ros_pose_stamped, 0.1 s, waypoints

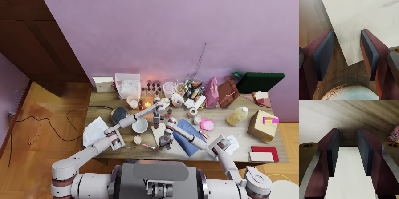R 282 -60 17, -1 -1 -100, -36 93 0, 21. L 423 10 30, -16 -1 -99, -99 -7 16, 29. Camera 2 24 1264, 46 3 -89, 5 -100 -1
right_pose: {position: {x: 0.2823, y: -0.0599, z: 0.0173}, orientation: {x: 0.184, y: -0.983, z: 0.004, w: 0.006}}
right_gripper: {position: 0.0210}
left_pose: {position: {x: 0.4232, y: 0.0099, z: 0.0304}, orientation: {x: 0.728, y: -0.681, z: -0.055, w: 0.058}}
left_gripper: {position: 0.0292}

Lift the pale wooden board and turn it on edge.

right_pose: {position: {x: 0.3087, y: -0.0310, z: 0.0195}, orientation: {x: 0.123, y: -0.992, z: 0.000, w: 0.002}}
right_gripper: {position: 0.0202}
left_pose: {position: {x: 0.4522, y: 0.0206, z: 0.0526}, orientation: {x: 0.688, y: -0.721, z: -0.049, w: 0.062}}
left_gripper: {position: 0.0272}
